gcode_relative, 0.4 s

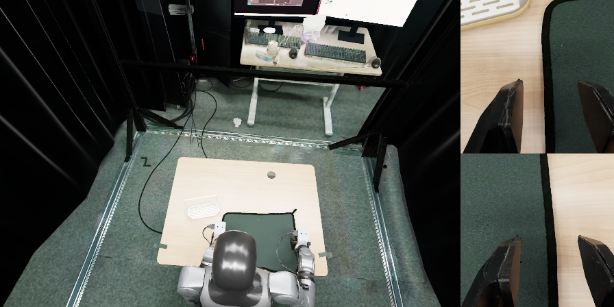R 258 -280 53, 67 1 -74, 0 -100 -1, 45. L 258 81 55, 66 0 -75, 0 -100 0, 43. Camera -122 15 1295, 56 4 -83, 7 -100 1

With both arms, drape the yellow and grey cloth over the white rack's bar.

T1 G91 G1 X-0.5 Y-1.8 Z-19.8 A0.0 B-0.2 C-0.6 S40.1
T2 G91 G1 X0.6 Y-1.9 Z-19.3 A0.1 B-0.1 C-0.1 S43.4
